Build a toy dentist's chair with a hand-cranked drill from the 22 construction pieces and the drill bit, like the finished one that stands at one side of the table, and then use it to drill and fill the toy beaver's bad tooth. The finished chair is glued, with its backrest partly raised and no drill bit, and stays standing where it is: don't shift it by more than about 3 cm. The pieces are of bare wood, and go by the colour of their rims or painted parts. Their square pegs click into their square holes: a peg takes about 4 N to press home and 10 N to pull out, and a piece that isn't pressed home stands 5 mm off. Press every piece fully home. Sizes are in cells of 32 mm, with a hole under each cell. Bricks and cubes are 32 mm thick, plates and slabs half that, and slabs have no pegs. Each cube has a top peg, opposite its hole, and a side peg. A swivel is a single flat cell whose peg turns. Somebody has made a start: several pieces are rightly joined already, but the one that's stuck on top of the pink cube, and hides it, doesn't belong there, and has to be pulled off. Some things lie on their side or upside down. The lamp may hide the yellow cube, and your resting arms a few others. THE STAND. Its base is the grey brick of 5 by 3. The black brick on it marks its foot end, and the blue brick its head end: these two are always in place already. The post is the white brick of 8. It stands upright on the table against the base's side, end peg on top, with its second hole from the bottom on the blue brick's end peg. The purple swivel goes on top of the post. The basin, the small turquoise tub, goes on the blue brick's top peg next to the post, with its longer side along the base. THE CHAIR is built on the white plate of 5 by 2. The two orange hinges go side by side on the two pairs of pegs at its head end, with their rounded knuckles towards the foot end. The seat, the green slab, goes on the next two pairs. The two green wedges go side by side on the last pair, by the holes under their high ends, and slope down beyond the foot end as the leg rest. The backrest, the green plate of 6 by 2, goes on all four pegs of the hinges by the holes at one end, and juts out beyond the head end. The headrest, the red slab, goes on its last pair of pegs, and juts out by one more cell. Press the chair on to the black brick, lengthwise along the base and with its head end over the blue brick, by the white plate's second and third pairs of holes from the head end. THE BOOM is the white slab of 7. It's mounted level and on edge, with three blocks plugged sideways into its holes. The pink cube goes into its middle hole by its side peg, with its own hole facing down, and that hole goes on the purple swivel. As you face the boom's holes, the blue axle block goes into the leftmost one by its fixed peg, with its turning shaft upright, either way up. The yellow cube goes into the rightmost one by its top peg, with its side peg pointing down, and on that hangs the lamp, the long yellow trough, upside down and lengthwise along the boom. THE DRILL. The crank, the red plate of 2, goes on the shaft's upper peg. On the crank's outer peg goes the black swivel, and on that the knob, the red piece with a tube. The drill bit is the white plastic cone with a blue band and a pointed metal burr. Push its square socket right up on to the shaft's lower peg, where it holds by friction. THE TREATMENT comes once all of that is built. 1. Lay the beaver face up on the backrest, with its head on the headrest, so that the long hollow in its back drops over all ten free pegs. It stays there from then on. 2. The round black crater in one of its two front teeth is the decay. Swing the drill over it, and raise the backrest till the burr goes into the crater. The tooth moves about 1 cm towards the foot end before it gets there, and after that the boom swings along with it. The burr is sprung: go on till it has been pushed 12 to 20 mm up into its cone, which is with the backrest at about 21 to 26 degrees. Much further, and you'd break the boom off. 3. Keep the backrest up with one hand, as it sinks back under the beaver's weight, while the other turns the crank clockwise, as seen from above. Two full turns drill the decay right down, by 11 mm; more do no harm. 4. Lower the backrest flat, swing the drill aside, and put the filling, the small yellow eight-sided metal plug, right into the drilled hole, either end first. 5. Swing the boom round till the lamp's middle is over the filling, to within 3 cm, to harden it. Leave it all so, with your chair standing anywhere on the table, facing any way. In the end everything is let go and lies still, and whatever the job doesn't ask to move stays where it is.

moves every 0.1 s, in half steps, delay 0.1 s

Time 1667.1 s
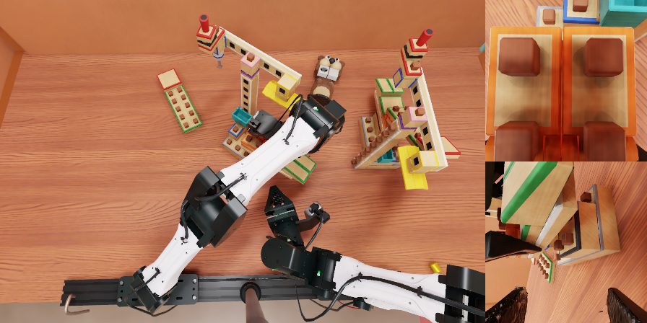C570 R521674294483532593529592473049 L516675325464590526558499582063

L483512493504508509490
L485494493505508507490
L489492494503506505490
L489492494503504505490
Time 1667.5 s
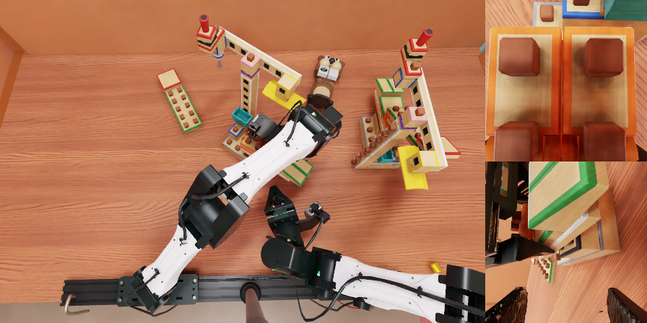C570 R521674294483532593529592473049 L515679325463589528559500580063

L489492494503504505490
L489492494
L489492494
L489492494
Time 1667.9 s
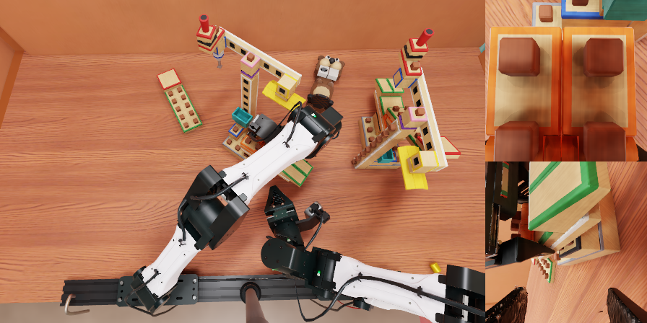C570 R521674294483532593529592473049 L515679325463589528560499580063

L489492494
L491492494
L493492497
L498492498
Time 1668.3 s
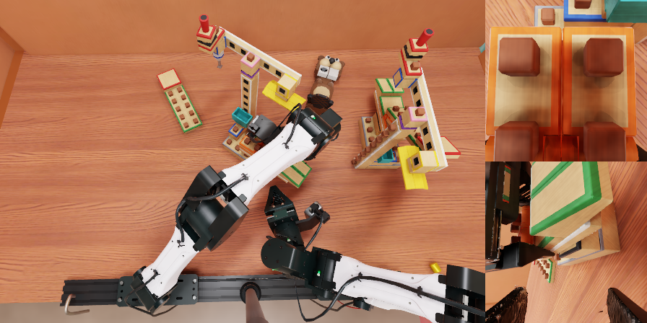C570 R521674294483532593529592473049 L514679325462588529561500579063

L500488498
L500488498
L500488498
L500488498
L500488498
L500488498
L500488498
L500490498
L500492500
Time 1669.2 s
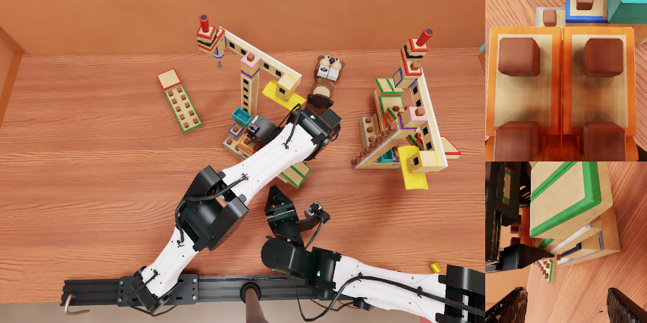C570 R521674294483532593529592473049 L514679324462588529561500579063

hold
hold
hold
L502500498
L504502499498500498490
L504502499
L504502499
L504500499
L502500500
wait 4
L502504500
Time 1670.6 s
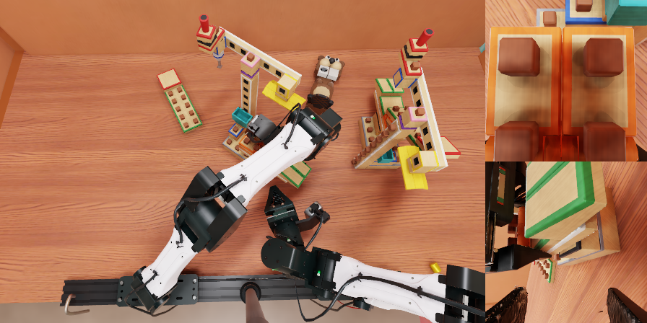C570 R521674294483532593529592473050 L514678324462588529561499579063

L500506500497496495490
L500508502
L500508502
L500508502
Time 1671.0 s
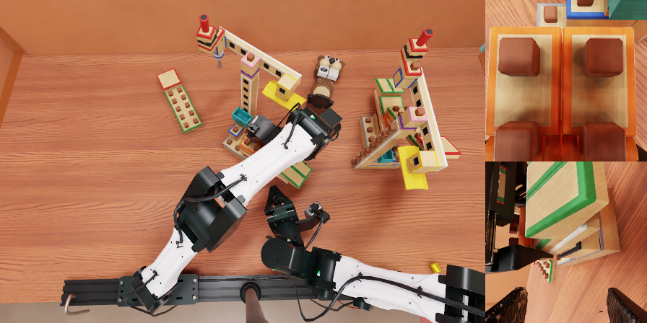C570 R521674294483532593529592473050 L514678324464589528561500579063

L498508502
L500508502
L501508504500502500490
L499506508
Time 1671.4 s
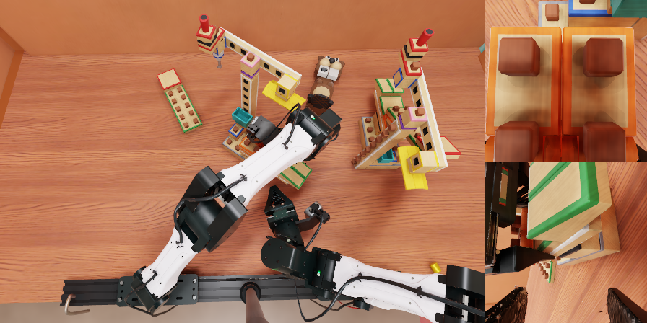C570 R521674294483532593529592473050 L514679323463589528561500579063

L494506509502500502490
L493506505502496502490
L494508501502494500490
L495508503
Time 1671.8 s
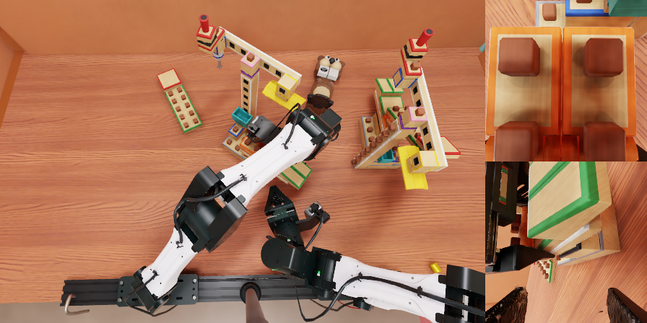C570 R521674294483532593529592473050 L515679324464589528562500579063

L497510504500496500490
L499508504
L502508502502498500490
L501508504
L499508506
L499508504
L499506504
L499508504
L499508506
L499508506
L499508504
L499508504
L499508504
L499508504
L499508504
L499508506
L499508506
L499506506
L499506504
L499508506
L499508506
L499508504
L499506504
L499508504
L499508506
L499508506
L499508504
L499508504
L496506509504496501490
L493504513507496503490
L494504511507496503490
L492504511507496503490
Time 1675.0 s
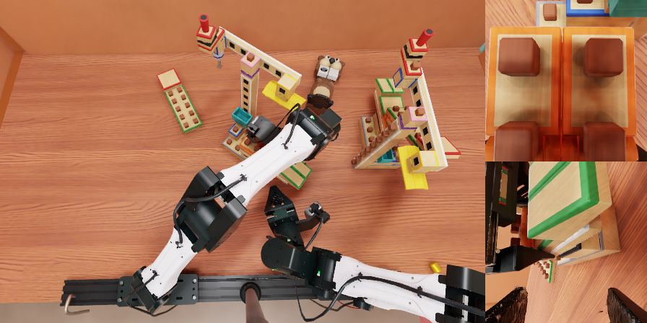C570 R521674294483532593529592473050 L514679324464589528561500579063

L492506511507494503490
L492506511506494503490
L493506507503496505490
L493508505501500504490
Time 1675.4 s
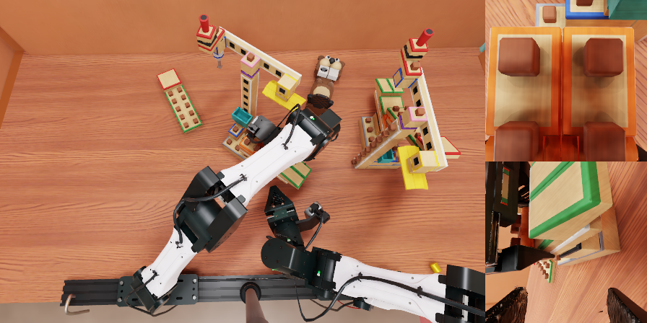C570 R521674294483532593529592473050 L514679324463588529561499579063

L497510506
L499512504500498502490
L499514506502496500490
L499514508504492499490
L497514506502494500490
L495512505502496502490
L495514505
L495514505
L495512505
L495512505
L495514505
L495512505
L495514503
L495514505
L495514505
L495514505
L495514505
L495512505
L495512503
L496512501
L496512501
L498512500
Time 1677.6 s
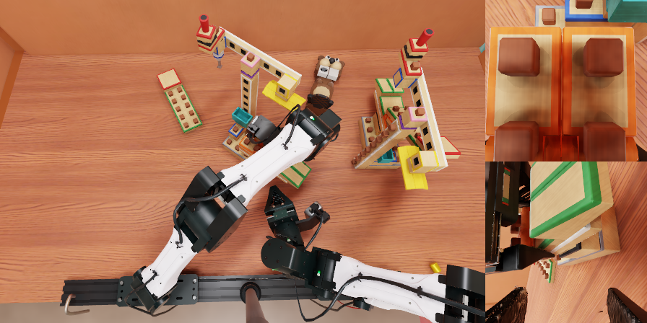C570 R521674294483532593529592473050 L514679324463588530561499579063

L498512500
L498512500
L496510501
L495508503499498504490
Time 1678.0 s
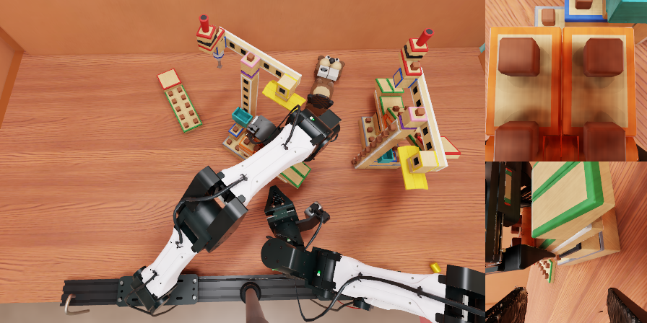C570 R521674294483532593529592473050 L514679324463588530561499579063

L495508503
L497508504
L498510502502496502490
L496510501
L498514500498498502490
L500516500496502501490
L500514502
L500514502497502504490
L496514499499498504490
L494514499499494504490
L494516499497496504490
L498516500495498503490
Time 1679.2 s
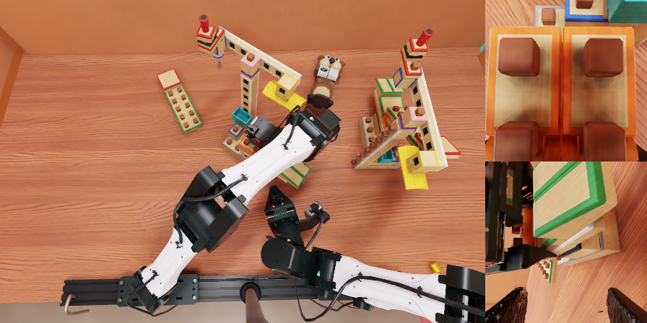C570 R521674294483532593529592473050 L514680325463588530560498580063

L498516498
L500516498
L498516500
L498516500
L498516498
L500516498
L498516498
L498516500
L498516500
L500516498
L500516498
L498516500
L498516500
L500516498
L500516498
L498516500
L498516500
L499526494493498503490
L498536489491498504490
L497546485487498506490
L495554483485498505490
L496564479480498507490
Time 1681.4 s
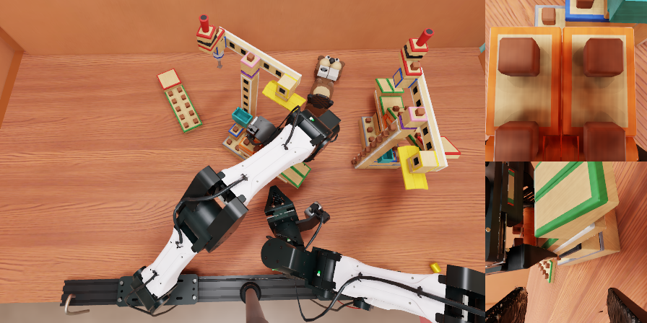C570 R521674294483532593529592473050 L514680325463588530560498580063

L495570475478498506490
L495578471476498508490
L494586466472498509490
L493596464470496509490
L491604460468496510490
L490614455465496512490
L490622453463496511490
L488624453461496511490
L486622453458496508490
L486620453456496506490
L487622449458498504490
L488622447463498503490
